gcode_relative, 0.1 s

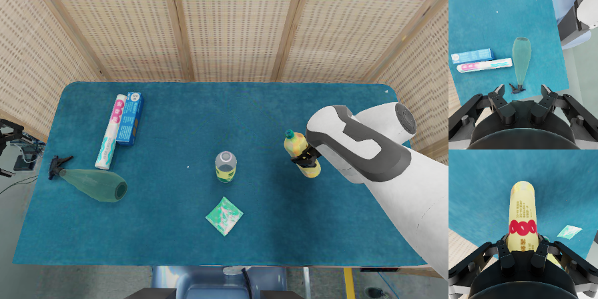R 530 -250 154, 13 38 -92, -93 38 2, 59. L 454 532 255, -4 -17 -98, -97 23 0, 85. Camera 244 -20 890, 36 1 -93, 2 -100 0

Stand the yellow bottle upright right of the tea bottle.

T1 G91 G1 X-4.1 Y7.5 Z1.6 A3.5 B-1.3 C1.0 S19.5
